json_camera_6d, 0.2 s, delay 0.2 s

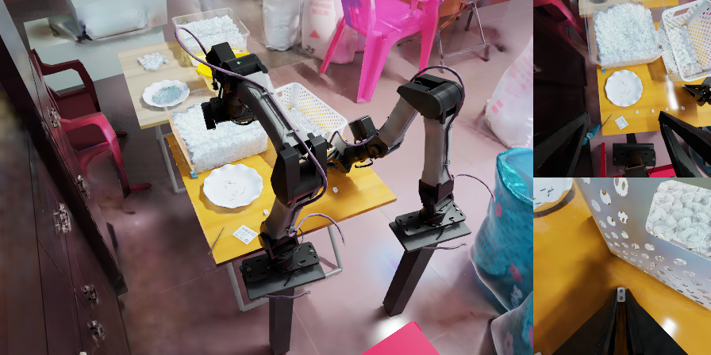R 199 -46 1394, -70 26 66, 38 -66 65, 9. L -93 -144 1071, -15 29 95, 95 -21 22, 90. Camera 991, -1 -69 -72
{"right": {"position": [0.199, -0.046, 1.394], "rotation": [-0.604, -0.708, -0.366, 0.376, -0.659, 0.652], "gripper": 0.009}, "left": {"position": [-0.093, -0.144, 1.071], "rotation": [-0.266, -0.933, 0.241, 0.952, -0.215, 0.218], "gripper": 0.090}}

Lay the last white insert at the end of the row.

{"right": {"position": [0.193, -0.066, 1.384], "rotation": [-0.582, -0.697, -0.419, 0.368, -0.685, 0.629], "gripper": 0.006}, "left": {"position": [-0.093, -0.144, 1.071], "rotation": [-0.265, -0.934, 0.241, 0.952, -0.214, 0.218], "gripper": 0.090}}
